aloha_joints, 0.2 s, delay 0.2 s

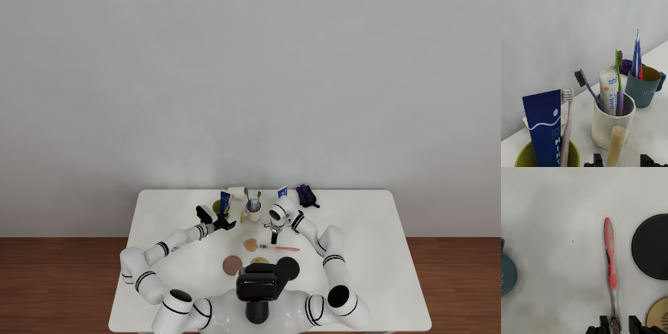R joints 65 107 -115 -59 51 91 148, 372 -94 111, 4 1 -100, -98 18 -3, 26. L joints -36 -79 148 75 37 9 -103, 461 111 139, 54 -55 -64, -72 -69 -2, 49. Camera -162 41 1469, 57 -2 -82, -3 -100 1
[-0.630, -1.375, 2.581, 1.307, 0.650, 0.156, -1.796, 0.80, 1.137, 1.873, -2.010, -1.037, 0.899, 1.590, 2.591, 0.41]

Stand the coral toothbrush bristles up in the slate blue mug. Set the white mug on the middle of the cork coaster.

[-0.645, -1.449, 2.539, 1.158, 0.661, 0.293, -1.735, 0.80, 1.223, 1.915, -2.033, -0.906, 0.899, 1.605, 2.547, 0.44]
